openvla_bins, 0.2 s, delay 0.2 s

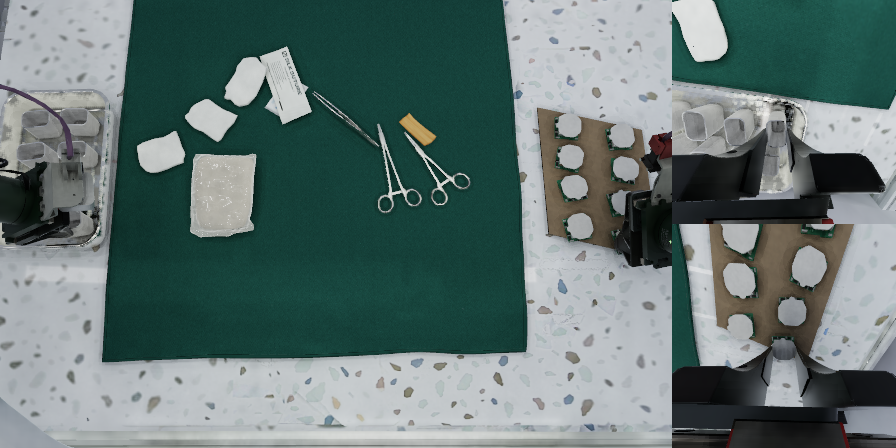R 422 19 830, -10 -24 97, 98 -19 5, 34. L -384 -4 832, 51 14 85, 17 95 -26, 27. Camera 843, -2 -24 -97

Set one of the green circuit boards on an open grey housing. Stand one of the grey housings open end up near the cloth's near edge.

128 128 126 129 128 128 67 127 123 117 129 128 128 44
